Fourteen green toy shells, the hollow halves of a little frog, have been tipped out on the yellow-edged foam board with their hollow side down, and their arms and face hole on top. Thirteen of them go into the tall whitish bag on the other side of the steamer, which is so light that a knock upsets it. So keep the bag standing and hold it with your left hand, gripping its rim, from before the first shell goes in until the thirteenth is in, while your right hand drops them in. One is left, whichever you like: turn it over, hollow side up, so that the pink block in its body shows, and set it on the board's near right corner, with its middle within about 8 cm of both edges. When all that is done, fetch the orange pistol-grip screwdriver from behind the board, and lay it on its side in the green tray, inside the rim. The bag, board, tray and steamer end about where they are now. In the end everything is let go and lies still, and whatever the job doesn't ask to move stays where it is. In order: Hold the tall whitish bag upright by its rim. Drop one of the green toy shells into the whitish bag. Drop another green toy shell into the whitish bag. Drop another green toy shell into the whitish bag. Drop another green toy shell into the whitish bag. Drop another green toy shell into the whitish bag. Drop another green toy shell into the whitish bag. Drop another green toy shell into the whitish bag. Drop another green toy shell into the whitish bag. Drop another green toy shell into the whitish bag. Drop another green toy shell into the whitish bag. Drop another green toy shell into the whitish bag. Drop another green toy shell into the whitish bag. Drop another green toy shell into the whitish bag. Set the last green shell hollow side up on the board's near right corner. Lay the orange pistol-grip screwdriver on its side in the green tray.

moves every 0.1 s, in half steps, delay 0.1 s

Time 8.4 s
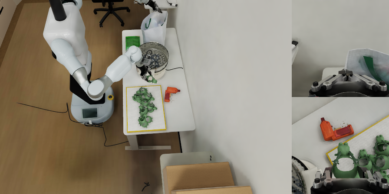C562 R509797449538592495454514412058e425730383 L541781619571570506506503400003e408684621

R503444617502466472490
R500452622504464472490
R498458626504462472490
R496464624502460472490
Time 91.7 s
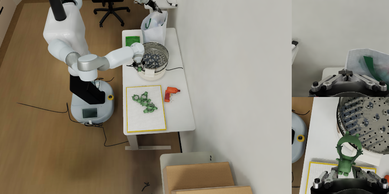C562 R491787466504596526599492512034e428681387 L541782619572570506506503400003e408684622

R522468624534514497490
R520470626536514497490
R516474626536512499490
R514478626536512501490
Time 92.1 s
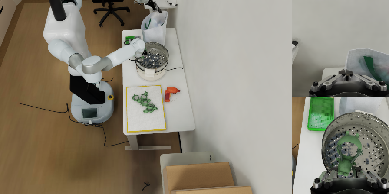C562 R497779492511586549599488499034e432688389 L541782619572570506506503400003e408684622

R516482628538514499490
R518486628538514499490
R512490629536512501490
R511492633536512501490
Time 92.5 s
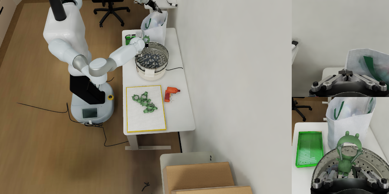C562 R502773517519569569598489484034e437697393 L541782619572570506506503400003e408684622

R513494635536512501490
R511498633534510501490
R511502637532510501490
R511504639530510500490e536594579
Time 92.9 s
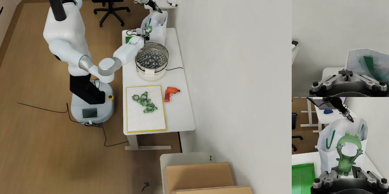C562 R508769546529547583595493471034e445711405 L541782619572570506506503400003e408684622

R509508641528508500490e531600589
R509510643528508502490
R509518641524508502490
R507518641522506502490
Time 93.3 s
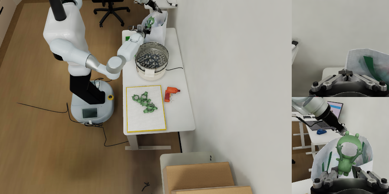C562 R512770569535532588593498464034e450725420 L541782619572570506506503400003e408684622

R503518615512502501490e504558603
R501516588e499542582
R500508548502500502540
R496506520502500502540
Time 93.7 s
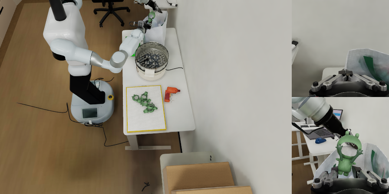C562 R514772588537526589592500462036e452734437 L541782619572570506506503400003e408684622

R498504504502500500540
R502502500500500500530
R502500500500500500516
R502500500500500500507
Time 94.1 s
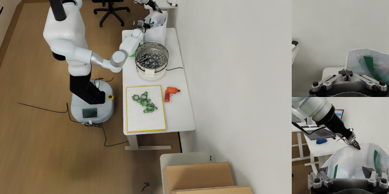C562 R513773590536525590593501462083e451735438 L541782619572570506506503400003e408684622

hold
hold
hold
hold
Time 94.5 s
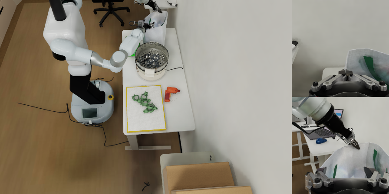C562 R514773589537526590592501462087e451735437 L541782619572570506506503400003e408684622

R494490475500498500488
R488480451500498500488
R489482407492496497491
R488488377484492497500
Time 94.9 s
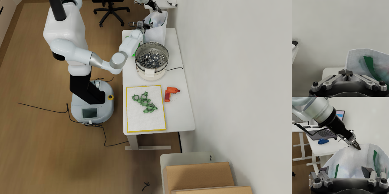C562 R510770582534527590594500465075e451732429 L541782619572570506506503400003e408684622

R491492359478488494500
R492496355474486494500e469460387
R492500355472486494500e464462397
R491500359472486494500
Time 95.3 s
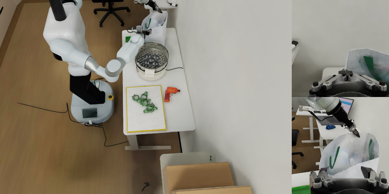C562 R506771559525540588597493476075e447724411 L541782619572570506506503400003e408684622

R491506361469484491500
R491506363469482491500
R491510365467482491500e465454441
R491514365465482491500e466460449
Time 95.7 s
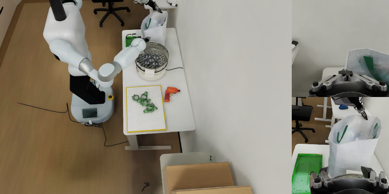C562 R501773533515558580599485493075e441714397 L541782619572570506506503400003e408684622

R488516373466480493500
R488520373467480491500
R490522373465480491500
R486526374464478493500
